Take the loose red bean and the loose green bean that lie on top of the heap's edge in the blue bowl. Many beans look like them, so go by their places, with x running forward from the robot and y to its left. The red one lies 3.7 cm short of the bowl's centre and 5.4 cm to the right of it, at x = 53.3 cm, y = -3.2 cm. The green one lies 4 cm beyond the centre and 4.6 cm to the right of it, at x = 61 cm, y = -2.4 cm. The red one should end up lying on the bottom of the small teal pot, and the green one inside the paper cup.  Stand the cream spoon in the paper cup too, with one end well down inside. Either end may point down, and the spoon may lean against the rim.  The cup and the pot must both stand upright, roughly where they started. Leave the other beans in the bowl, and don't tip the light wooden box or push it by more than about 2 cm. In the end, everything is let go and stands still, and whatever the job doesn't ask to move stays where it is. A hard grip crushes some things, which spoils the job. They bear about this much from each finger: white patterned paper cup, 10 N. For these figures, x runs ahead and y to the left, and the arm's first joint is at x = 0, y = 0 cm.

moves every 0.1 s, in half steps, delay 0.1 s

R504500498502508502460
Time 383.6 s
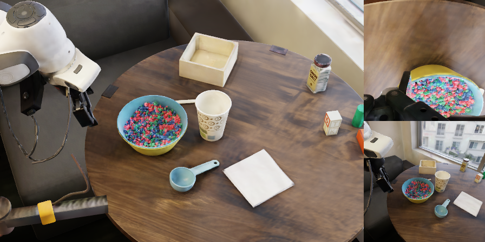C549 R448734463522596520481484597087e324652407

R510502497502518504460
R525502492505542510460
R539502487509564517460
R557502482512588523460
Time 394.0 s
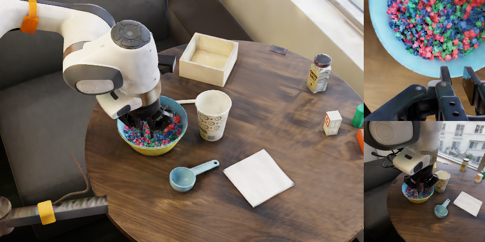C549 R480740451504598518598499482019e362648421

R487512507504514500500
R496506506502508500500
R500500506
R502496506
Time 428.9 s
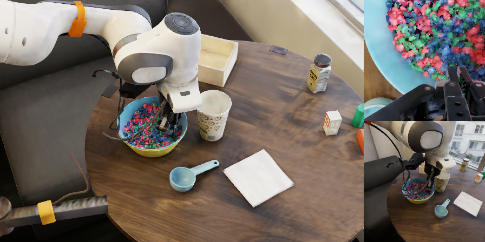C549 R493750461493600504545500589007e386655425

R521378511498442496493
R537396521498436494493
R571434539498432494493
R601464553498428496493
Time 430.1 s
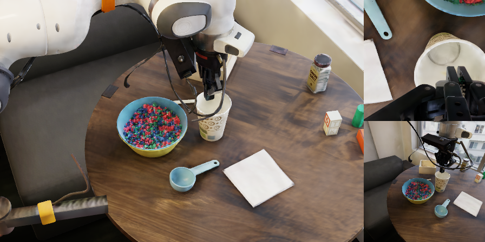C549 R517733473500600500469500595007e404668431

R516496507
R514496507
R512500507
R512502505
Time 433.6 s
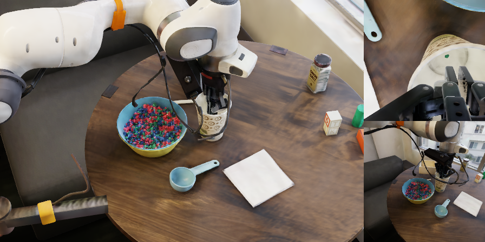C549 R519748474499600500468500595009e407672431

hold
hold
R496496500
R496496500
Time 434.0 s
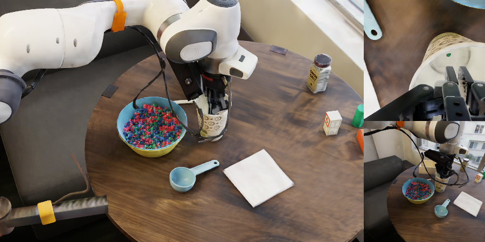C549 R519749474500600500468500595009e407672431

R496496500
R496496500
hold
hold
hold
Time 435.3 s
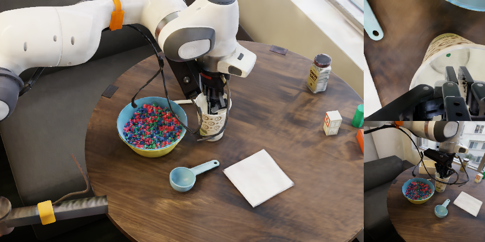C549 R519747473501600500468501595009e406671431

R497394510500502504500
R495396520500502506500
R484428557497508508514
R478458593495512510514
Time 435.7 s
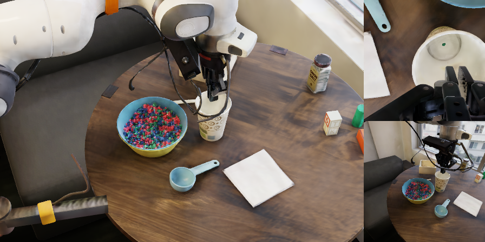C549 R518732474501600499468501595010e406671433

R473492628491516513512
R474512645489518513500
R490520610491516511500
R500548588493514508500
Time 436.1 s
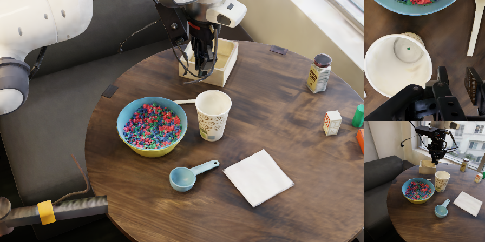C549 R511727492497600495473504596023e408676441

R505570567495514508500e548612561
R507600541498512506500
R506620522498510506500
R508618507500506504500
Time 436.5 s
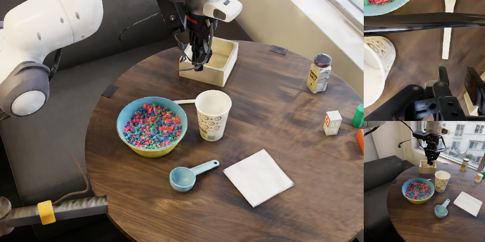C549 R510737503494599492478506597023e412687449

R504608496500506504500
R499580492
R497554490
R495528492
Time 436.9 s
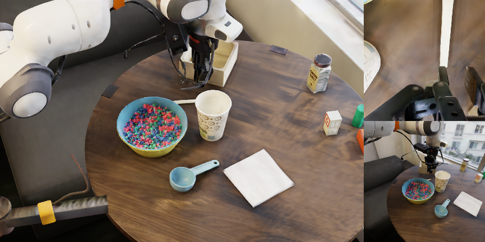C549 R511752504493599491479507598023e413688449

R494510494
R494500494
R494498494
R494498494
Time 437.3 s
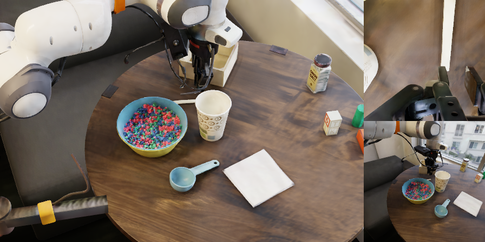C549 R511755504493599491479507598023e413687449

R494500494
R496502496
R496502500
R496502504
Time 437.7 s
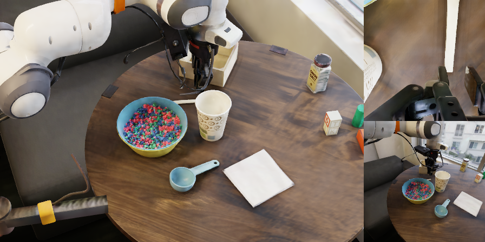C549 R511755503493599491480508598023e413687448

R496500506
R498500506
R498498504
hold
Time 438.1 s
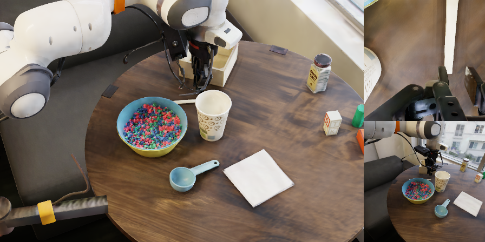C549 R511755503492599491481507598023e413686448

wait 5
R502512498
R504524496
R506542494
R509556493
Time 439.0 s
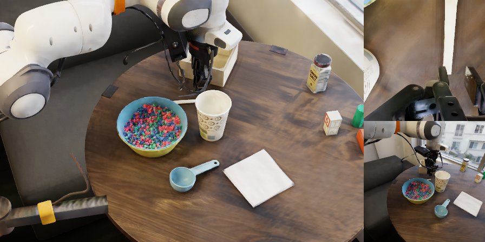C549 R511756503492599492481506598023e413686447

R506554494
R506548496
R506536500
R506528502
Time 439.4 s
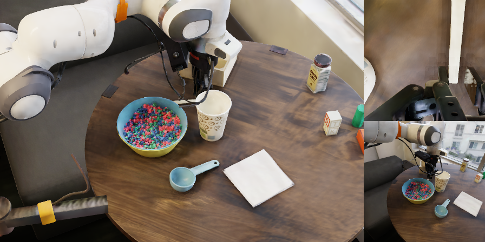C549 R511763502492599492481506598023e413686447

R508520503
R508514503
R508510501
R508508501
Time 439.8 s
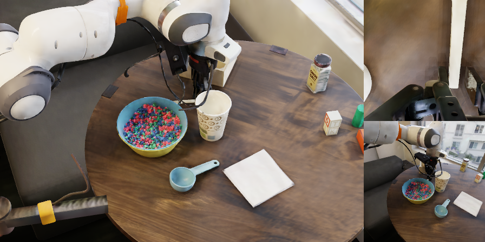C549 R511765502491599492481506598023e413686447

R508508501
R508506501
R508506501
R508506501
R508506501
R508504501
R508504501
R508504501
R506504500
R504504500
R502504500
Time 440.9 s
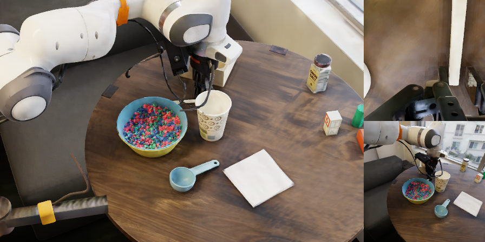C549 R512765502492599493481506598023e414687447

R500504500
R498504498
R496504498
R496504498
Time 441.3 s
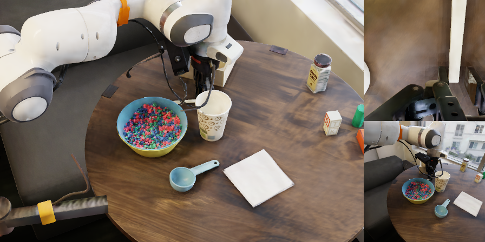C549 R512766502492599493481505598023e414688447

R496504498
R496504498
R496504498
R496504498498498500476
R496504498498498500476
R496504498498498500479
R496504494498500500488
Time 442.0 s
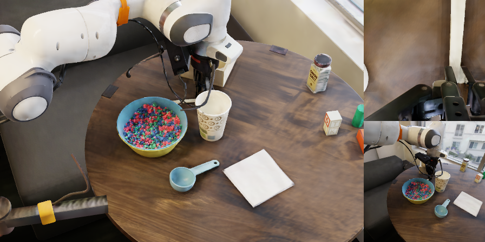C549 R512766503492599493481505598010e414688447

R496504494498500500491
R496504494498500500491
R496504494498500500491
R496504494
R496504494
R496504494
R496504494
R496492496
R496478498
R496440504
R495402512
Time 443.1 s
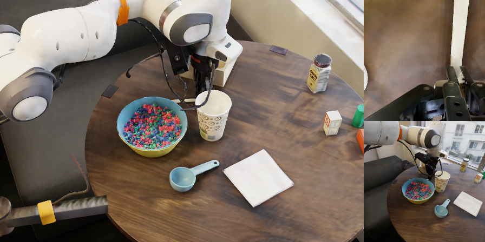C549 R512765503492599493481506598008e414687447

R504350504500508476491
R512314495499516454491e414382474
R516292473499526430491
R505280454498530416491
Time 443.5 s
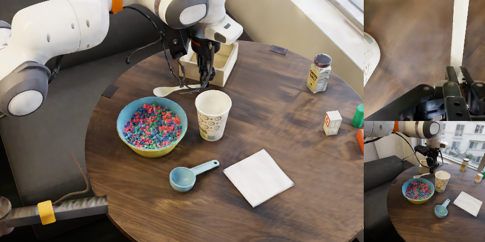C549 R517750504505600492485508599006e410682447

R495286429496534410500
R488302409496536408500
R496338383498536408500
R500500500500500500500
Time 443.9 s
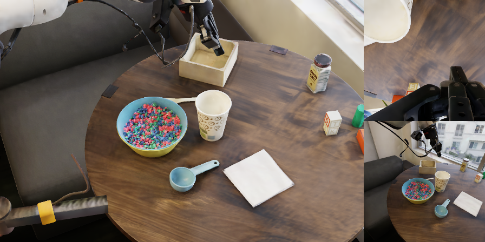C549 R525718497549586484508514599000e394664442

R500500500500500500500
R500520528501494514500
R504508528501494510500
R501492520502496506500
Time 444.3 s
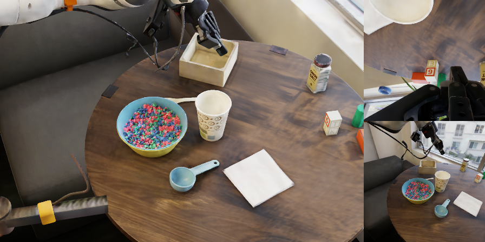C549 R526716493556581481513515598000e389660440

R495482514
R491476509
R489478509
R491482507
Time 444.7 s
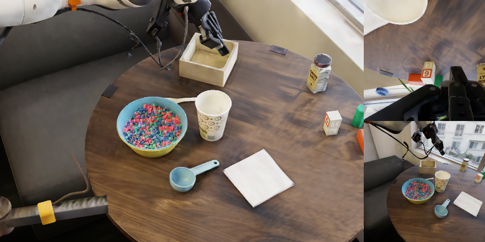C549 R527716495555581481512515598000e391662441

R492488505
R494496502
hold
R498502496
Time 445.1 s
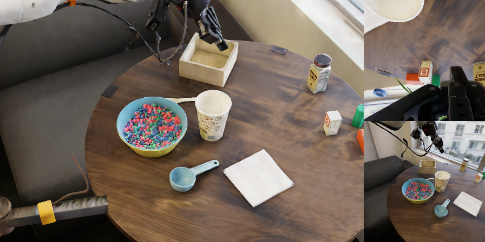C549 R526714496554582482511514598000e391662441

R498502496
R498502496
R494512500501498508522
R488524505503496514522
R475556518508488535519
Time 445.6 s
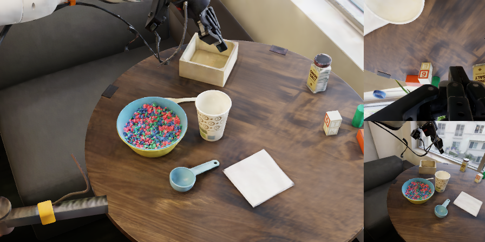C549 R525715496552583483510514598007e391662441

R468582530510482553510
R461614541515474571500
R464636552516470581500
R481644549515474569500
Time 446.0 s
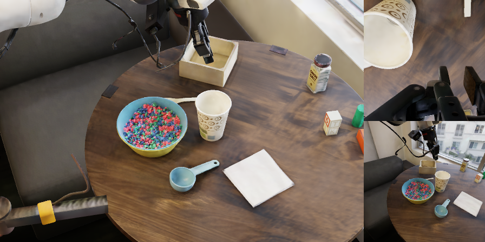C549 R516727499527596491497510599021e396665441

R497644542514480555500
R512626531510488533500
R515606521507494519500
R515570513504498506500
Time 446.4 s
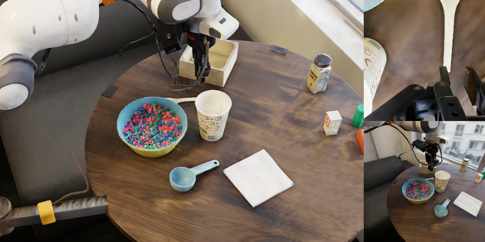C549 R512748503499600498485502599021e408678444

R511542509
R513518509
R514508507
R516506507
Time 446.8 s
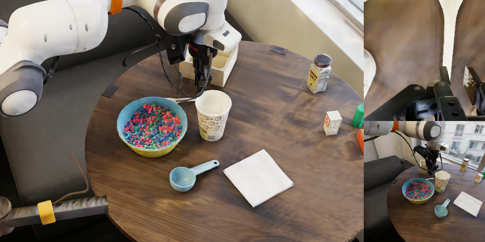C549 R512755504495600499484501599021e411682445

R516506505
R516506505
R516506505
R514506503
R510506501
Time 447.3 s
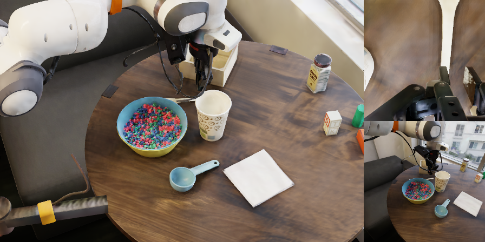C549 R513754504497600499484500599021e411682445

R506506500
R502504500
hold
hold
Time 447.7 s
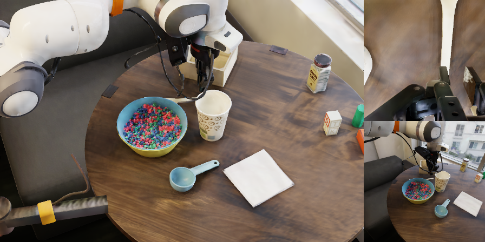C549 R514755505497600500484500599021e411682445

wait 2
R502508496
R505520492
R509538489
R509556485498498500500
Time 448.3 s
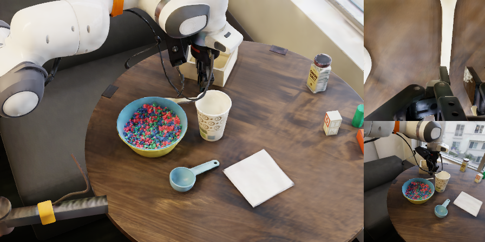C549 R514756505497600500484499599021e412683445

R507558484
R501552486
R499538488
R497526488
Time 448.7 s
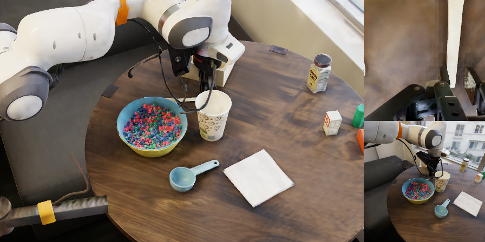C549 R515764504497600501485499599021e413685445

R497514488
R497508488
R497506488
R497506488
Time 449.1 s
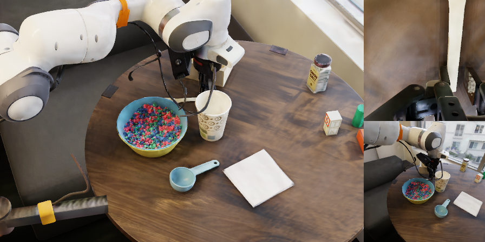C549 R515766504497600501485499599021e413685445

R497506488
R495506488
R495506488
R495506488
R495506490
R495506492
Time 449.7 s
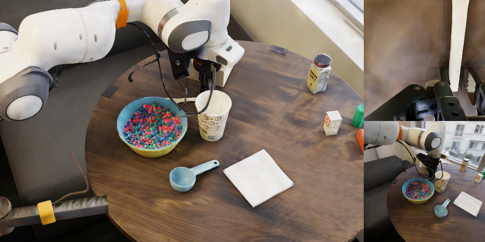C549 R516766504498600500484500599021e413684445

R494506494
R496504496
R496504498
R496504498
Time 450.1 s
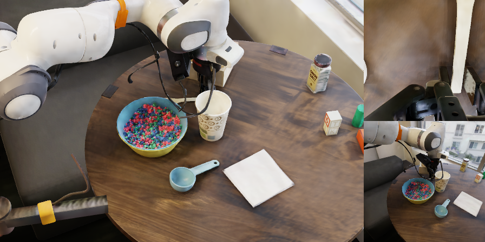C549 R515766503498600500483500599021e413684445

R496504500
R498506500
R498504500
R498504500
R498504500
R498504500
R498504500
R498504500
R498504500500500502478
R498504500500500502478
R498506500500502502481
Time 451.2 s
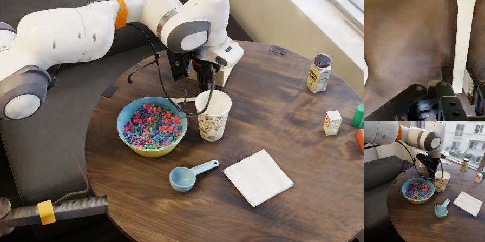C549 R515766503498600499483500599014e412683444

R498502502500502502490
R498500502500502502491
R498500502500502502491
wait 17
R498488504
R496476506
R495454512
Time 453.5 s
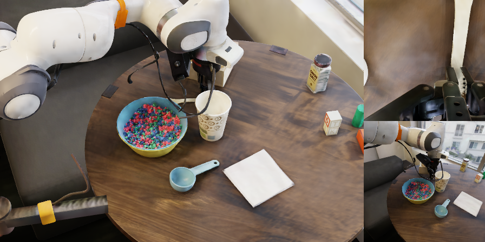C549 R515766503498600499483500599009e412683444

R497432516
R502410522
R506396526502502494491
R509382521503506482491
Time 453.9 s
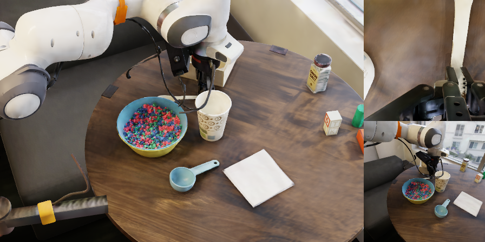C549 R514761502496600498483501599009e412683445

R511376515502512470491
R514354497497520452491
R515340483496524436491
R510328471495528425491
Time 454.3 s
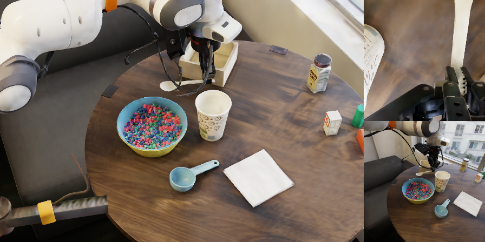C549 R518746503510599497489504599009e407677444

R501324462496530420491
R500332444496530418491
R501342432498530416491
R510364414500528416491
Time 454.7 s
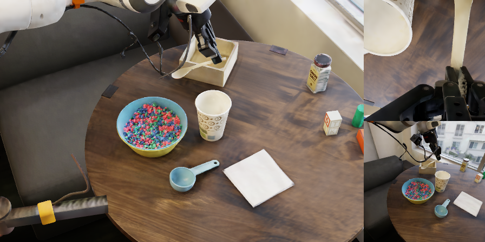C549 R523723496547587487506512599009e392662440

R517380403502528416491
R521406401503524422491
R522424407505518430491
R519442427506512444491
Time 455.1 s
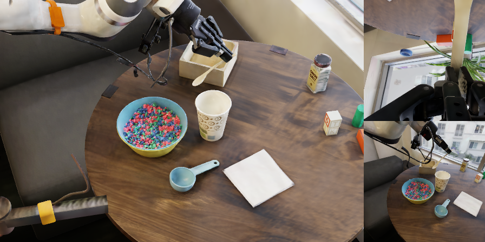C549 R529708479576560473526510596009e381654433

R518450445507510454491
R510456471506506466491
R507458488508502474491
R504462506507498482491
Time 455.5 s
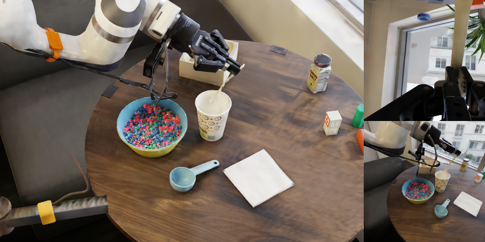C549 R532705466584543467534505594009e378653430

R501462516507496488491
R498464522507496490491
R498464524507496492491
R498464524507496492491
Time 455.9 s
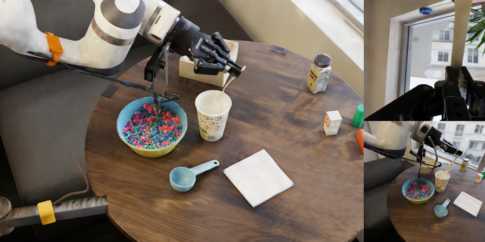C549 R532705465585540466535504593009e378653430

R498466524507496492491
R499468520504496494491
R501478514502498496491
R503488508
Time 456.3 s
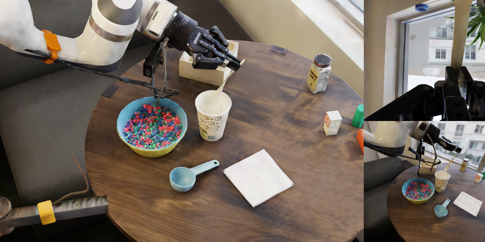C549 R531701467587539468534501594009e377652430

R506496504
R508500503
R508502503
R508502503
R506502502
R506504502
R506504502
R506504500
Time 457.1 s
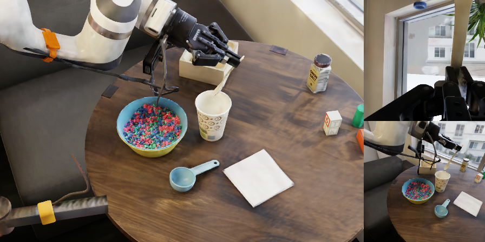C549 R532700468587538469534500594008e376652430

R504502500
hold
hold
hold
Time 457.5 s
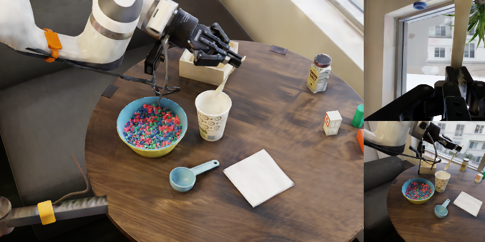C549 R532700468587538469534500594008e377652430

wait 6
R496514500
R494526500
R490560501
R486592501
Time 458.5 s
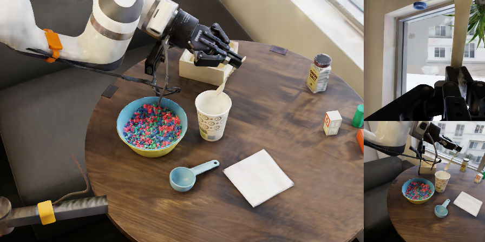C549 R532701468587538469534501594008e378653430

R482616503
R480626503
R480616505
R480604505
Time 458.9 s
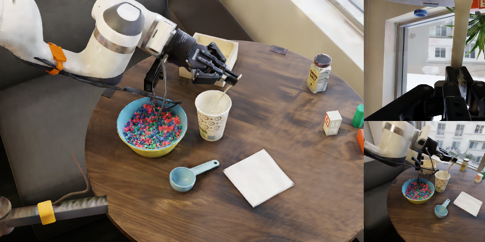C549 R531717468587538468534501594008e380654432

R482580503
R484560503
R486544501
R486534501
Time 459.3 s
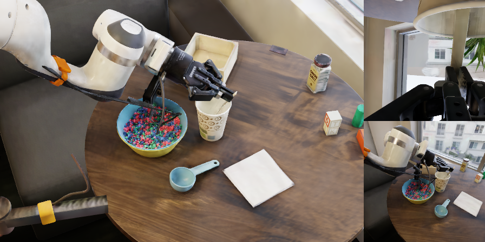C549 R530729469587539468534501594008e383656434

R488522499
R488514499
R490506499
R490504499
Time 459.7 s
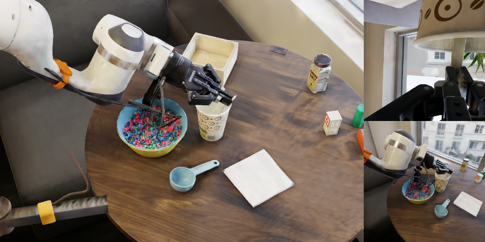C549 R529732469587539469534501594008e384656434

R490504499
R490504499
R490504499
R490502499
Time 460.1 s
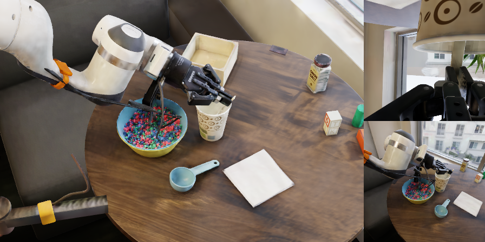C549 R529733469587539469534500594008e384656434

R494498498
R496496496
R496494494
R498494494
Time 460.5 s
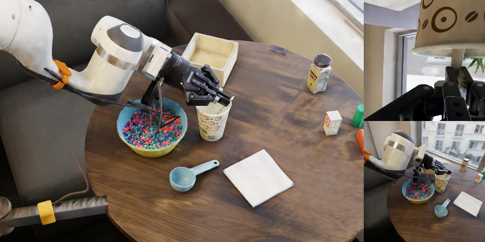C549 R528733470587538469534500594008e384656435

R496494496
R498496498
hold
hold
